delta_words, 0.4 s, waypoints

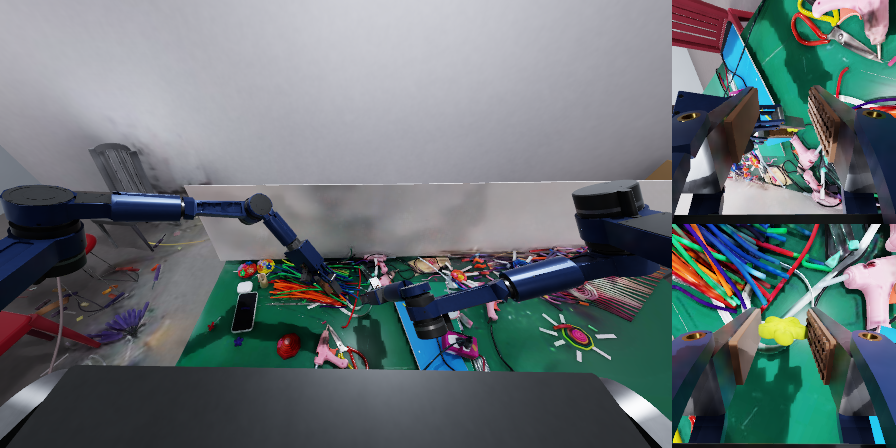R 126 711 394, -16 88 44, 94 0 35, 32. L -5 589 347, 59 74 -32, -65 67 35, 36. Base. Camera 822, 1 67 74, 100 -1 0

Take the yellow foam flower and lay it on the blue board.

R right 71 down 24 away 20 tipaway 2 cw 29 tipright 4 close 5 L right 0 close 1 B500500500
